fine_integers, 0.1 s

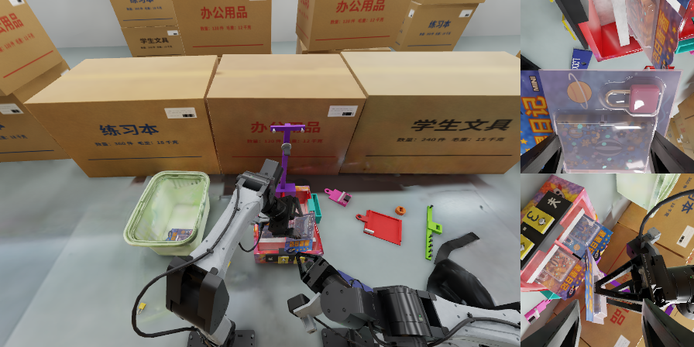R 140 -36 263, 77 44 -46, 15 57 81, 51. L 259 -36 234, -7 -65 -75, 97 -23 12, 67. Camera -71 69 822, 68 1 -73, -1 -100 -2
13967,-3629,26267,6720,21103,9909,5099,25882,-3614,23387,20306,15271,-6453,6666

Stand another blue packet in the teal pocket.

14388,-2475,25935,5931,20760,9408,5024,25403,-3641,23433,20063,15494,-6709,5614
